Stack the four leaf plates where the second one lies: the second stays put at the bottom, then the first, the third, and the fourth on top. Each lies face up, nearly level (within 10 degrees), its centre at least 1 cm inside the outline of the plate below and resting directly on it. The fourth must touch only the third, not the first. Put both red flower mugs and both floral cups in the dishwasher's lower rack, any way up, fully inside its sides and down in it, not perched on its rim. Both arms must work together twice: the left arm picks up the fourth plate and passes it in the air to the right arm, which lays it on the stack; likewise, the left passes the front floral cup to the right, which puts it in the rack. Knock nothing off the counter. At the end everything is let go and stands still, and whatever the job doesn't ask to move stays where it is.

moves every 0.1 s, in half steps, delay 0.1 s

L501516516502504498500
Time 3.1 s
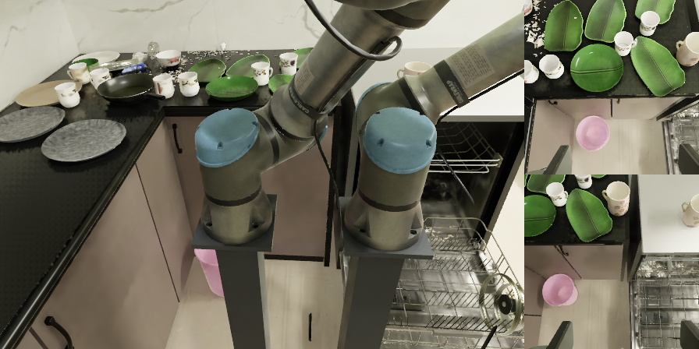C537 R540535449504588546600500491087 L477537485506588547599499489088

L502532530506510496500
L505564561511520493500
L506582579515526491500
L507602597517530489500
L506606601519530489500
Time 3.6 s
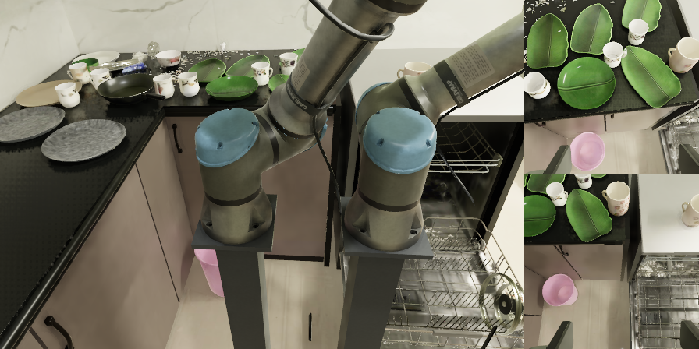C537 R540535449504588546600500491087 L478551499518583552596496474088

L508610603519532489500
L508608603519532489500
L508608603519534489500
L508610603519532489500
L508610601519532489500
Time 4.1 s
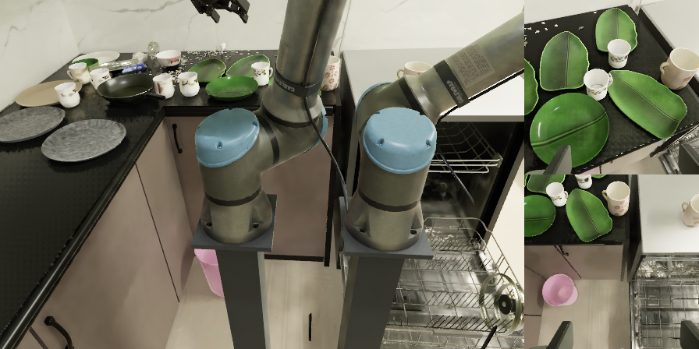C537 R540535449504588546600500491087 L479575522539572557586494450088

L510610601519532487500
L508608601519534487500
L508608603519532489500
L508606601519532489500
L508606601517532489500
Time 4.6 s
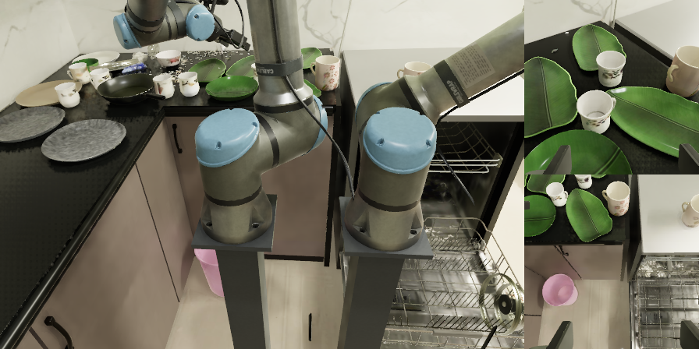C537 R540535449504588546600500491087 L481600545559560554570496429088

L507592589517528491500
L506582577515524493500
L506556551510516495500
L503540538506512494500
L503518516502506496500
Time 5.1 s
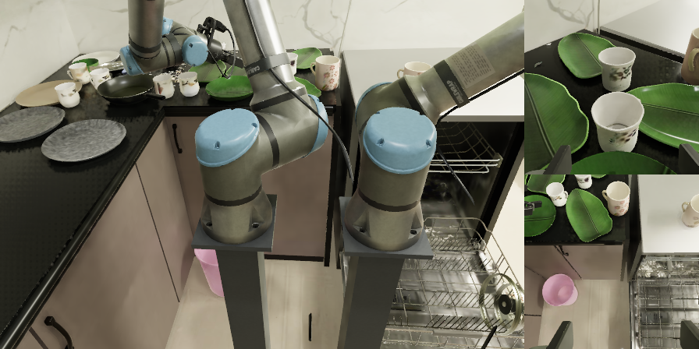C537 R540535449504588546600500491087 L482617561571551549557500418088

L501510508
hold
hold
hold
L515512511
L529526518
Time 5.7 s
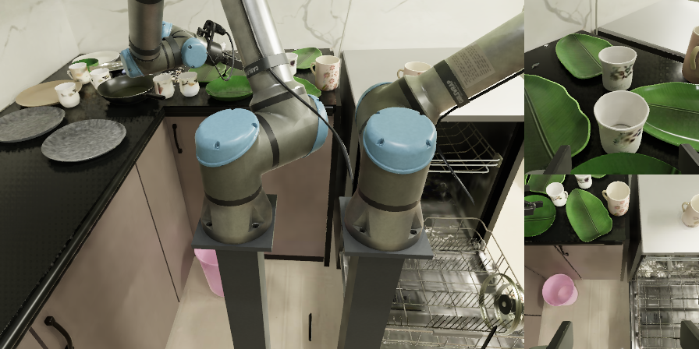C537 R540535449504588546600500491087 L483618562572550548556500417088

L544542529500500500492
L548548532500500502492
L550544534500500502492
L548536530
L538528525
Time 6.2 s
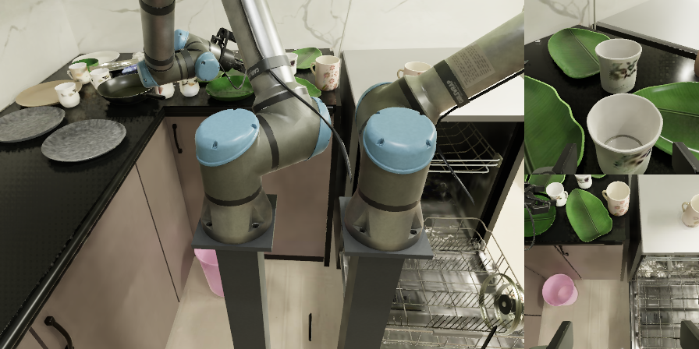C537 R540535449504588546600500491087 L494628570572550548556500417080

L533524520
L517514511
L508506505
L498500500500500500460
L498500500500500500460
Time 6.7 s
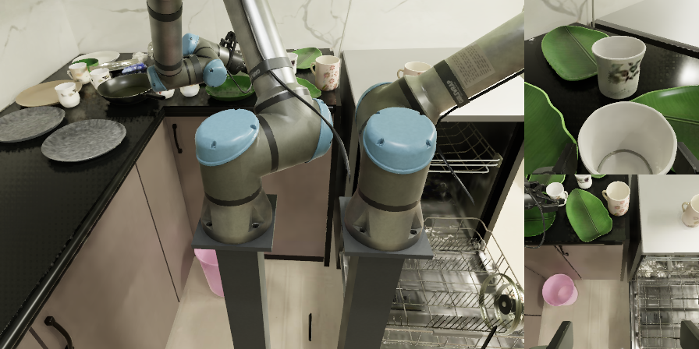C537 R540535449504588546600500491087 L497630572572550548555500417078

L498500500500500500460
L500500500500500500460
L500500500500500500460
L500500500500500500460
R501512516498496502500 L500482500
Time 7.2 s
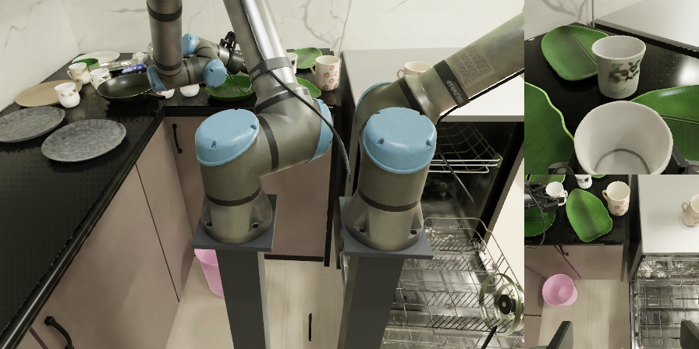C537 R540535449504588546600500491087 L497630572572550548555500417064

R502524532496492504500 L500466500
R505550565489486507489 L507442490500502502490
R502538550492488505489 L507458488
R507552569489484507489 L513450481500504502490
R504562583487480509490 L527452464498506506490
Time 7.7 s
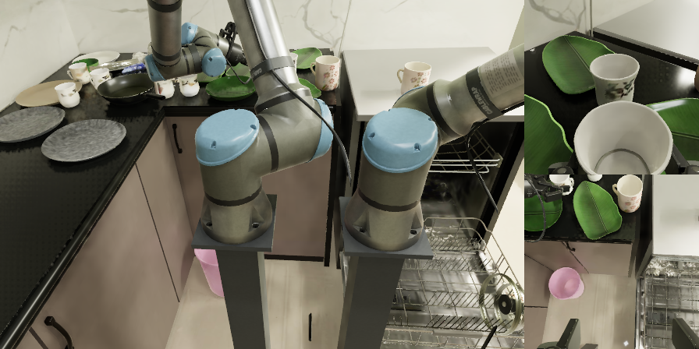C537 R540542459496591542600505500076 L498622570572551547555500416064

R512588613483474513491 L540436443495510510490
R507588615483472513483 L554456422493514514490
R509588615483472515491 L561468412493516514490
R507588615481474513483 L567480403493516516490
R509586615481474515491 L565480403495516516490
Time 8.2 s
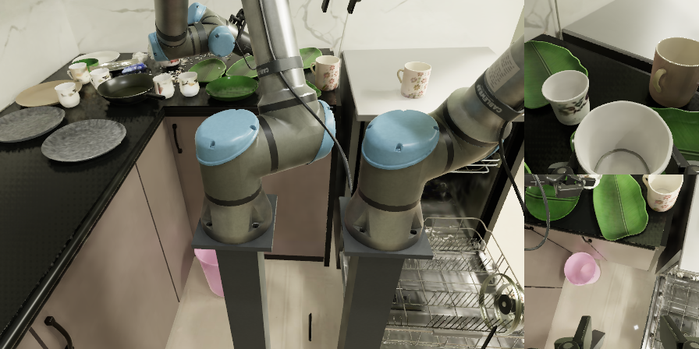C537 R543562485479594526597517519059 L509613553571560537546501411064

R507586615481472513483 L565482405495518518490
R509586617483472515491 L565482405493518516490
R507584615483474515483 L561484412493516516490
R510584613483474515491 L556486416493514514490
R507574597485476511486 L547488431495512512490
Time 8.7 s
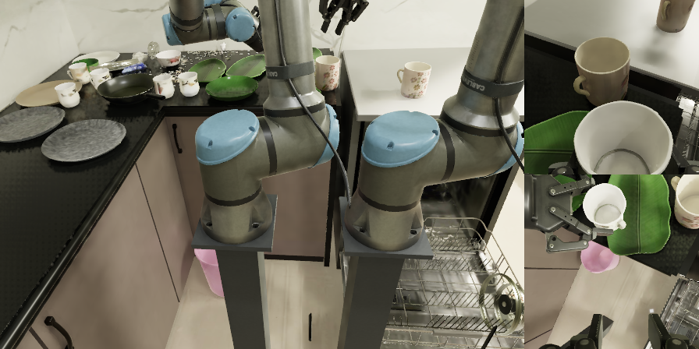C537 R544581511464593506588531536035 L523609533567570525534501406064

R506564583487480509493 L541488439495512510490
R504544556491486507492 L529492456498508506490
R505532542494490506500 L523494466498506506490
R503516518496496502500 L513498483
R501508508 L507498492
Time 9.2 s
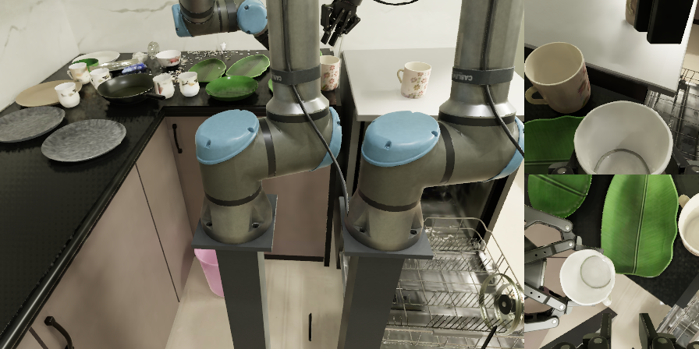C537 R545591524460591496582538543026 L530607523564575519528500404064

hold
hold
hold
R481512507
R465524513
R451536516
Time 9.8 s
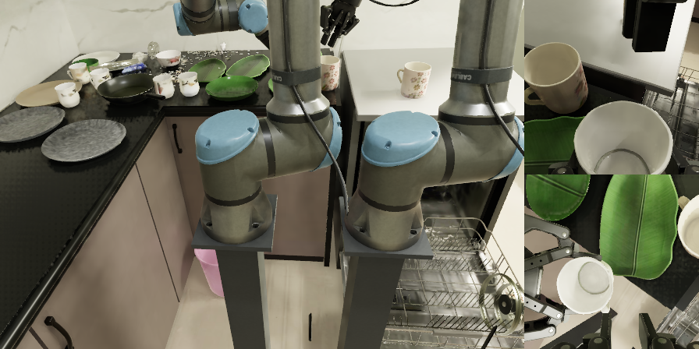C537 R543593525460591495582538542026 L530607523564575519528500404064

R453540515500498502500
R461540507
R474540502
R482536499
R484534499
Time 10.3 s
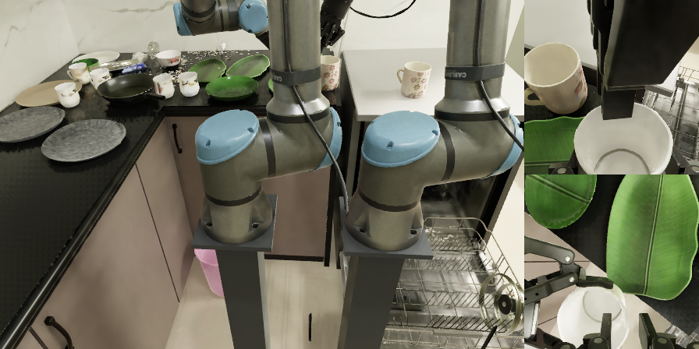C537 R535602527459591495581539543026 L530607523564575519528500404064

R490522497
R496510498
R500502498500502500474
R500502500500502500474
R500502500500500500474
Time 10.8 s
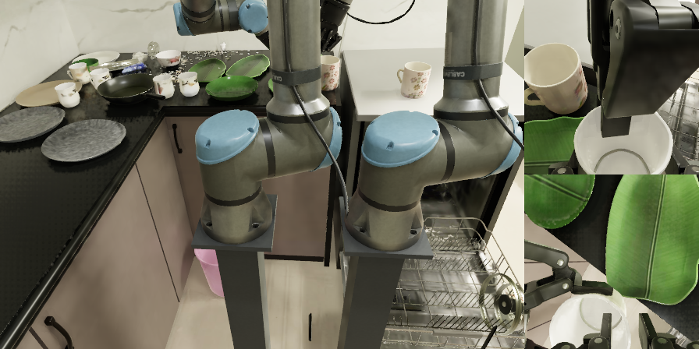C537 R533604527459591495581539543010 L530607523564575519528500404064

R502500500500500500490
R500496496500500500492
R500496496500500500492
R500496496500500500492
R498498496
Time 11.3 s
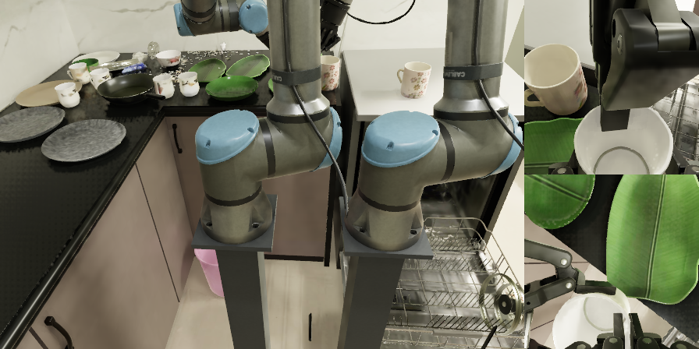C537 R534604527459591496582539543008 L530607523564575519528500404064

R498498496
R498498496
R498498496
R498498496
R498498496
R498498496
R498498496
R498498496 L498498498500500500524
R498498496 L498498498500500500524
R498498496 L498498498500500500524
L498500500500500500517
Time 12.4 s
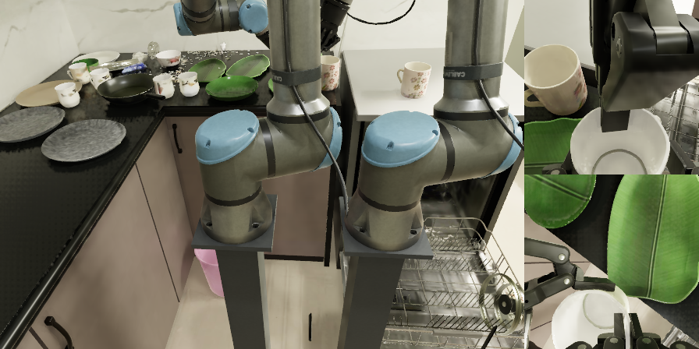C537 R533604526459591495581539543006 L530607523564574519528500404082

L486488497500500500505
L476476494
L463458491
L457450491
L463456491
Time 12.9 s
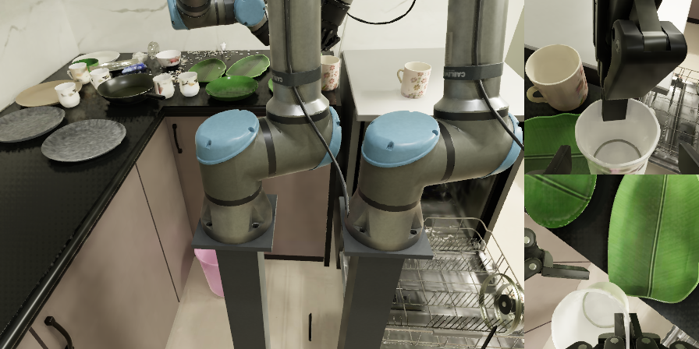C537 R533604526459591495581539543006 L525601521564575519528500404088

L472468494
L488484497
L492492501
L500498502
hold
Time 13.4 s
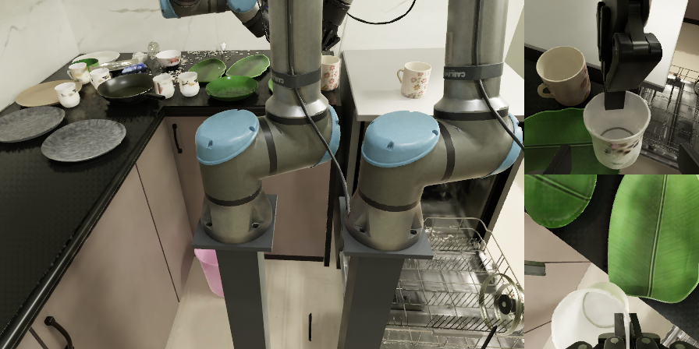C537 R533604526459591495581539543006 L521597520564574519528500404088

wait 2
R512500479500502498493 L489502507496490496500
R523502458500504496494 L479506514495478490500
R544502417500508494493 L460512529487458481493
R558504394500510494494 L447516536484446475493
R570504371500512494494 L437518543480434470488
R574506367501514492493 L433520543480432468494
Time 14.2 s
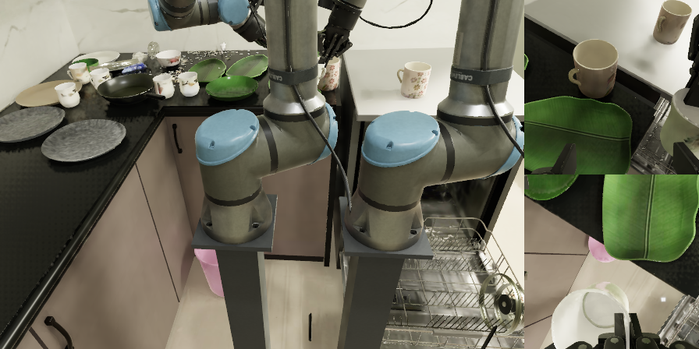C537 R545605504462593498586536537006 L511599528566566536560483422078

R576516365501516492494 L432520545480430468488
R578528367501516490494 L430520547480430468494
R577556381501516492494 L432520545480430468489
R576580393499516490494 L430522545480430466495
R570612421499516492494 L430522545480430466489
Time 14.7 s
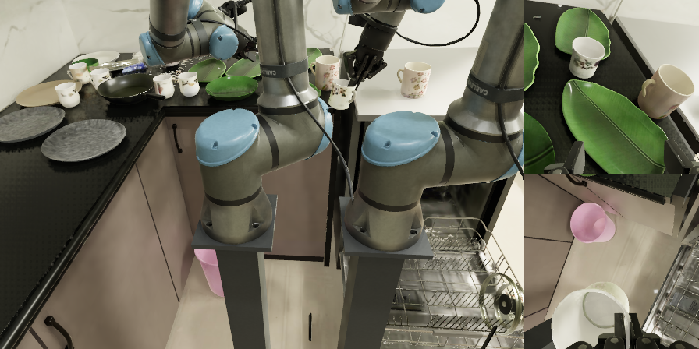C537 R560614478468595502591530527006 L497603537556558559583458463064

R564628443501516490494 L428522545478428468494
R557644466501516492493 L430522545478430468489
R552648478499514492494 L428522545478430468494
R547652485499514492494 L430522545480430468488
R547652485499514492494 L430520545480430468494
